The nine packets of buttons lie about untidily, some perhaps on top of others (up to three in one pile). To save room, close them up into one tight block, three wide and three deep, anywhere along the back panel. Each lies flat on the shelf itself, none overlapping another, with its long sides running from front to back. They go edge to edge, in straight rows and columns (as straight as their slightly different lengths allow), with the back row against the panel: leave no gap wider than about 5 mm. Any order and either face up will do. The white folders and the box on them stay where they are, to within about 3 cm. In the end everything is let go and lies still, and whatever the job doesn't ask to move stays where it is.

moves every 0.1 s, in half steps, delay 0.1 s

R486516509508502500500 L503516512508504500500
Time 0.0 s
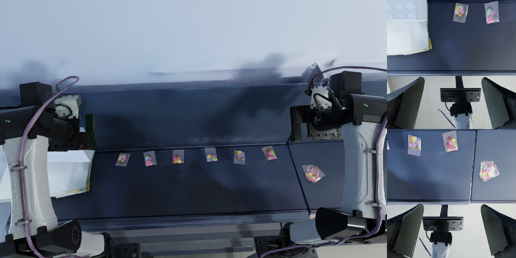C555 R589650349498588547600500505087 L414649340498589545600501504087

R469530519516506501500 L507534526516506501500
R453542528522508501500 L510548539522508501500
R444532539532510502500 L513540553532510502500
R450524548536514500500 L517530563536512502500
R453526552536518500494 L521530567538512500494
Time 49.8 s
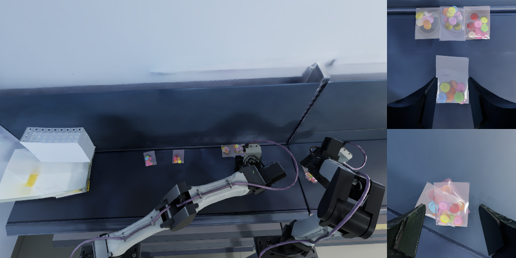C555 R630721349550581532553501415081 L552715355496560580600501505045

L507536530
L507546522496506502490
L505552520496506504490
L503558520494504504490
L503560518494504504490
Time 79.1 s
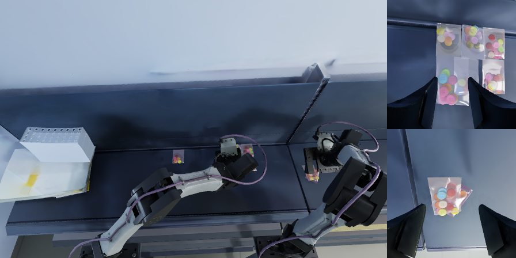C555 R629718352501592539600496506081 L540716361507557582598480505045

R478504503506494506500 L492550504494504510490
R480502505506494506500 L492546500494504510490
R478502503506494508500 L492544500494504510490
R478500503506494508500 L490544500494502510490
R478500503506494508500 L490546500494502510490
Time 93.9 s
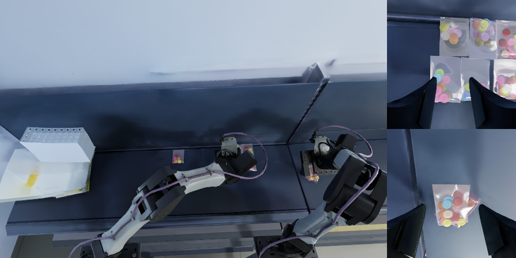C555 R626723353498590543600499507081 L539721363504565576599488505049

L510436510506498490500
L509438512508498490500
L513440515509498488500
L511444513509498488500
L509450512509498488500
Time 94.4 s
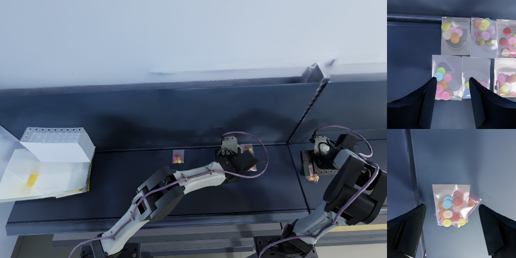C555 R626723353498590543600499507081 L538719362503565576599489505049

L506466508506498492500
L504486506504498496500
L502502504
L500508504
L500508504
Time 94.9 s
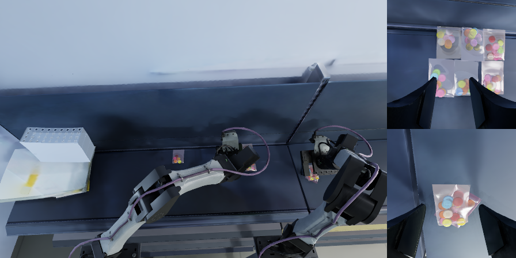C555 R626723353498590543600499507081 L540713363506563577599484505049

L500508504
L500508504
L500508504
L500508504
L500508502
L500510500
L500510500
L498510500
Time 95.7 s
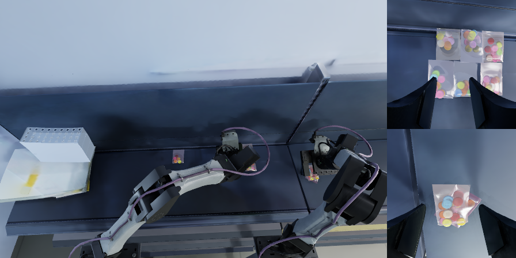C555 R626723353498590543600499507081 L540712364506562578599484505049

L478506497500500510480
L456500494499500516480
L428502490497502528464
L403504483496502536476
L412490488496504532487
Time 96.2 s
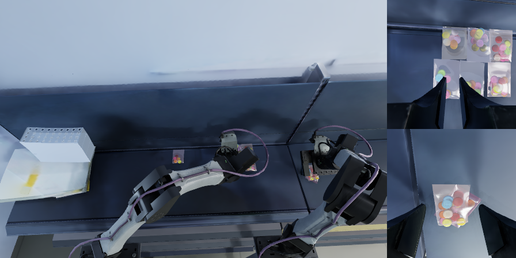C555 R626723353498590543600499507081 L536715363502563578599489506011

L416484492499502522500
L424488494501502514500
L438494493500504510500
L466502498502504506500
L488504503
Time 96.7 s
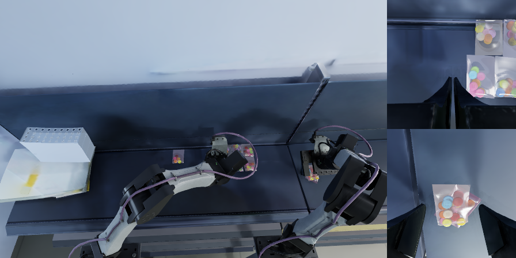C555 R626723353498590543600499507081 L524718361495564577600500506003

L492502500
L492512498500504504500
L490522494498504508500
L490528494498504510500
L488532491496504510500
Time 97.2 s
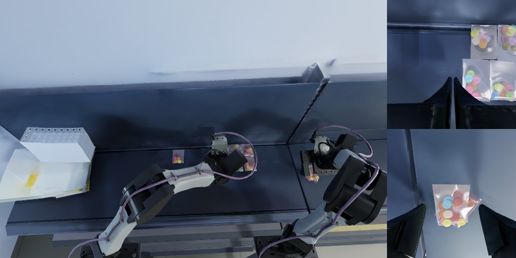C555 R626723353498590543600499507081 L526718362498562578600496506003

L488538491496504510500
L490542492495504512500
L490542492495504512500
L488542491495502512500
L488536491496502510500
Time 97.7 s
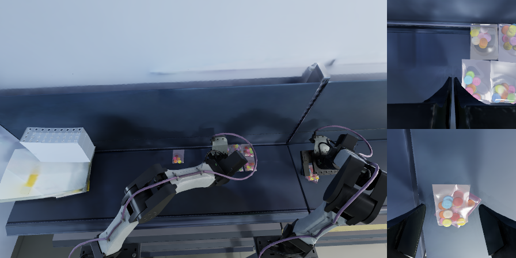C555 R626723353498590543600499507081 L526720363498562578600496506003

L488528493496502510500
L488524493498502508500
L488522493498502508500
L488522493498502508500
L486522493496502510500
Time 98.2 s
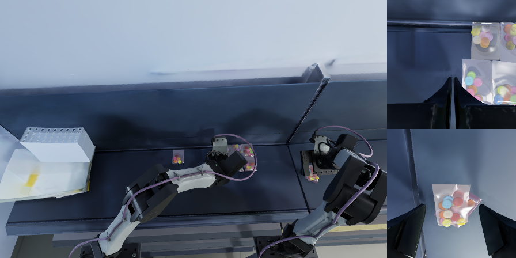C555 R626723353498590543600499507081 L526721363497562579600496506003

L486524491496502510500
L486522491496502510500
L486518491496502510500
L488514493496502508500
L488512493498502508500
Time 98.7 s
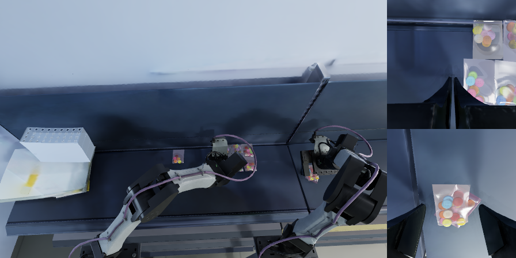C555 R626723353498590543600499507081 L526723363497562578600498506003

L488510493498502506500
L492508494
L496502498
hold
hold
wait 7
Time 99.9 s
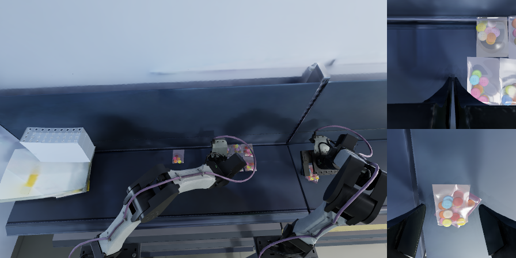C555 R626723353498590543600499507081 L525724362496562578600500505003

R500504500500500500460 L498502496498500500533
R500506500500500500460 L500502496498500500533
R500506500500500500469 L504502496496502498540
R498506500498500500487 L508502496494502496532
R500506498498500500488 L510502496496502496523
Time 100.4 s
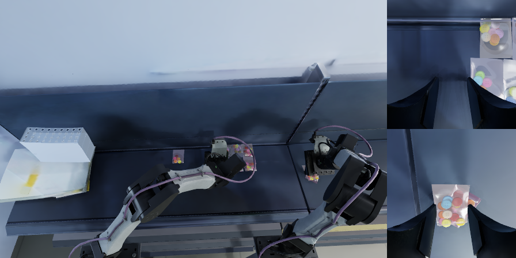C555 R626723353498590543600499507047 L523724362494561579600502506051

R500506500500500500489 L510500496496502496507
R498496500 L510500498
R498486500 L508500498
R498464500 L510500498496502496487
R500444500 L510500498496502496487
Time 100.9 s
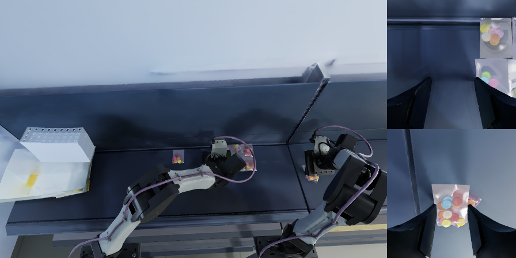C555 R626723352498591542600499507046 L524724362495562578600501506061

R480430499 L504490498498502498492
R462424498502500498490 L498480500
R434438493 L494462498
R417458486 L488444495
R425478480498506504490 L488436497
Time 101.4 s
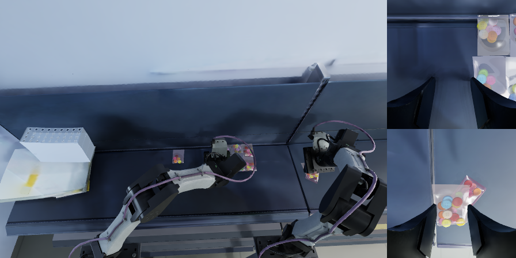C555 R618712352498590544599497510046 L524724361497565576600501504053

R423492470494508504490 L476422505506498498500
R421496468494510504490 L465408512512496497500
R429494475496508504490 L463402520516494495500
R429492477498510502490 L446398533518496497509
R427494476498510502490 L434400543520498497509
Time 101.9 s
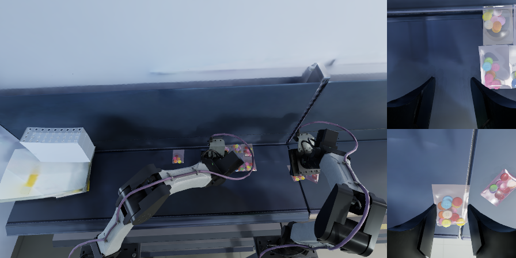C555 R604711347496591541599499510046 L520718358497569573600502502055

R431498477498510502490 L434410541520500499506
R437496477498510502490 L432418549524500497510
R443498479498512502490 L435426553526502493510
R437500479498510502490 L425434556528502493506
R453500482498510502490 L445432555528502491500
